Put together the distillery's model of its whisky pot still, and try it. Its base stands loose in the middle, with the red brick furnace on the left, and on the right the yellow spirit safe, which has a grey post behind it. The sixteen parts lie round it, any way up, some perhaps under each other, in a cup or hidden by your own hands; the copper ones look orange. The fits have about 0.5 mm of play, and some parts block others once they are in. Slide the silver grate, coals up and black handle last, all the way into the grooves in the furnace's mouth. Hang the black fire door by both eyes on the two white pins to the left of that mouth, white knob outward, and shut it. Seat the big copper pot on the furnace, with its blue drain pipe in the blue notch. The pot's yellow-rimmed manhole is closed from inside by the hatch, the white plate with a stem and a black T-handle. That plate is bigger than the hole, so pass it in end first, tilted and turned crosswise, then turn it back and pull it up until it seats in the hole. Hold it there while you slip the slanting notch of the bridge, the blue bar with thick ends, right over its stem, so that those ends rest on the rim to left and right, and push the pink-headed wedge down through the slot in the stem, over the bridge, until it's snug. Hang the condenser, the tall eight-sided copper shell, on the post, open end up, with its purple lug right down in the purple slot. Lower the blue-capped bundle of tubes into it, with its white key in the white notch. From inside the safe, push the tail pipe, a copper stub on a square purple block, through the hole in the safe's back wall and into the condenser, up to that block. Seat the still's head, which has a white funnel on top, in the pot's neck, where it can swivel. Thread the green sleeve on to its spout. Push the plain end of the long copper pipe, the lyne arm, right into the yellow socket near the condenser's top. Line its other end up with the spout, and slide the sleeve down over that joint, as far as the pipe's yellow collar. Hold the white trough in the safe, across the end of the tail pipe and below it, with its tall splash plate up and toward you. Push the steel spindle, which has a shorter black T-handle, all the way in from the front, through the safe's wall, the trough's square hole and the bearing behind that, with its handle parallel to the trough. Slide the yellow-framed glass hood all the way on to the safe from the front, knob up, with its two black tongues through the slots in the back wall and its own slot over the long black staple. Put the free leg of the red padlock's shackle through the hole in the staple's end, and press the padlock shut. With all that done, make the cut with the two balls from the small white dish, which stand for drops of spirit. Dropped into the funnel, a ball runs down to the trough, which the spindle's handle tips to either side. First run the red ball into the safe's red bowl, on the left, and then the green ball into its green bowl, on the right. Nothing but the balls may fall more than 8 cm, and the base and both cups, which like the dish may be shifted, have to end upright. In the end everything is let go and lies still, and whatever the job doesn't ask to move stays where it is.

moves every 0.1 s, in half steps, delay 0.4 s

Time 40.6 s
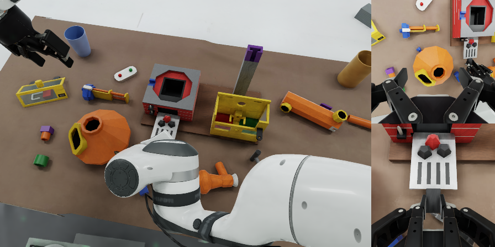C563 R482686321510585551598500482025e569575240 L422622351525597507595477477088e394559227

R496500503
R496500503
R496500503
R496502503
R498502502
R498502502
R498504502
R498504500
R498504500
R498504500
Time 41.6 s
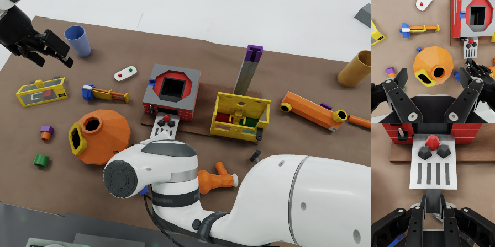C563 R481685321510585552598500482025e569575240 L422622351525597507595477477088e394559227

R498504500
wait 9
R500502502
R501502506
R501502508
R502502510
R502500510
R502500510
R502500510
R502498510
R502498510
R504498509
R504498509
R504496509
R504496509
R503496508
R503496508
R503496508
R503496508
R503496508
R503494508
R503494508
R504494509
R506494509
R506494509
R506494509
R508494509
R508496509
R508496509
R506496509
R506496509
R506496509
R504496509
R504496509
R502496510
R502494510
R502494510
R501492508
R501492508
R503490508
R503490506
R503490506
R505488505
R505488505
R501502506
R501506504
R500506502
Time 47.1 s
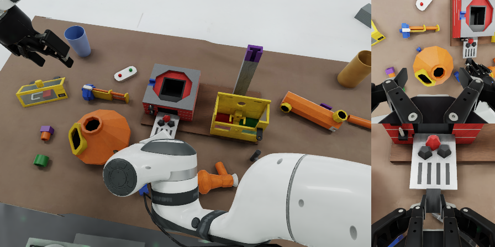C563 R481686322510585552598500482025e569575241 L422622351525597507595477477088e394559227

R503506506
R503504504
R503504504
R503502504
